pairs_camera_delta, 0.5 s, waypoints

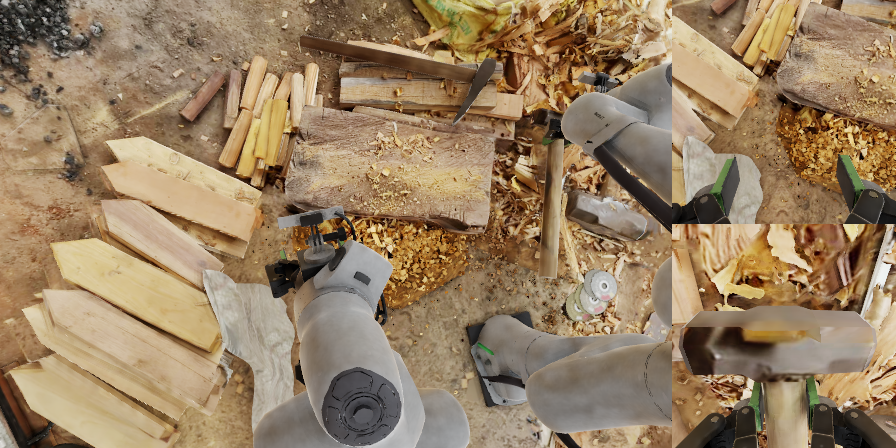R 554 -211 1016, -9 9 99, 98 18 8, 37. L -39 39 652, -18 -35 92, 97 -23 10, 88. Camera 1031, 9 -9 -99

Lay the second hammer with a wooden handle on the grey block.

R: position x=+0 y=+0 z=+1 rotation rx=-0.1 ry=-0.1 rz=-0.1 grip=-37
